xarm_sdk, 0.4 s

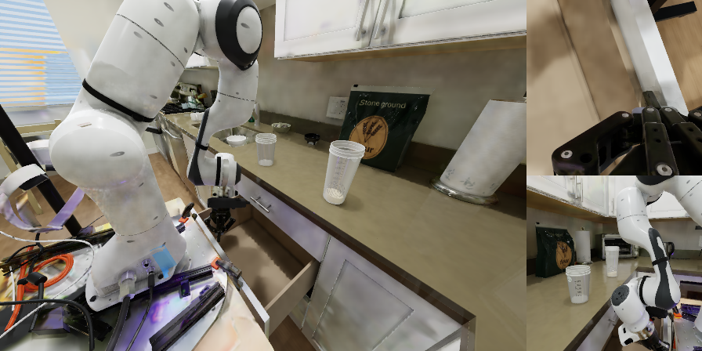R 186 45 288, -40 -37 -84, -90 34 28, 0. Camera 35 -418 855, 55 66 -51, 77 -64 0
arm.set_servo_cartesian([186.5, 45.2, 288.1, 161.8, -27.9, -101.9])
arm.set_gripper_position(0)

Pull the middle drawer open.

arm.set_servo_cartesian([187.2, 45.4, 289.3, 162.4, -28.2, -102.5])
arm.set_gripper_position(1)
